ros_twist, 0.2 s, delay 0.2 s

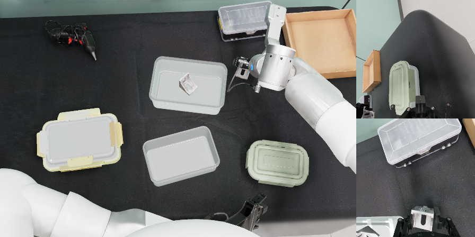R 660 -186 60, 51 7 -86, -22 -95 -22, 38. L 276 -182 86, 46 -71 -54, -65 15 -74, 0. Camera 107 14 1055, 38 -1 -93, -4 -100 0

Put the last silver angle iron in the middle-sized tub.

right_twist: {linear: {x: -0.168, y: 0.119, z: 0.076}, angular: {x: -0.13, y: 0.01, z: 0.32}}
right_gripper: {position: 0.000}
left_twist: {linear: {x: 0.000, y: 0.000, z: 0.000}, angular: {x: 0.00, y: 0.00, z: 0.00}}
left_gripper: {position: 0.000}
